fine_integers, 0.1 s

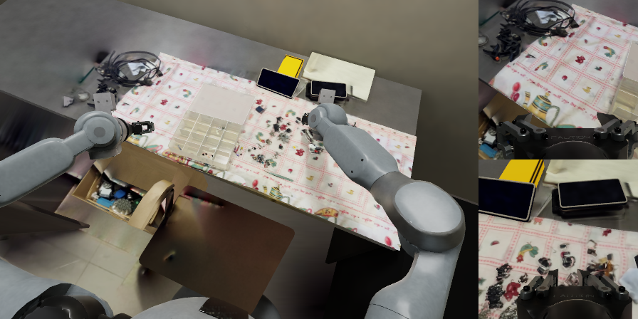R 781 -60 47, 57 8 -82, 14 -99 0, 31. L 473 482 143, 50 29 -82, 50 -87 0, 101. Camera 137 -9 879, 42 16 -89, 35 -94 0
78107,-6025,4727,-29491,-2031,-9316,3061,47276,48244,14276,-27574,-7357,-8753,10080

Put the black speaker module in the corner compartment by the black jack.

79563,-5766,3414,-29423,-2277,-9281,2986,47258,48266,14267,-27576,-7364,-8764,10100
